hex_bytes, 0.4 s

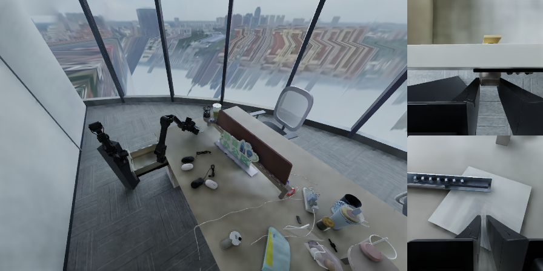R -99 974 1205, 47 69 56, 77 -1 -64, 6. L -783 1133 889, 33 92 22, 51 3 -86, 18. Camera 991, 0 66 75, 100 0 0

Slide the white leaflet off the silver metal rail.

75C7957548057F97FAEAE800800800800800800DA8
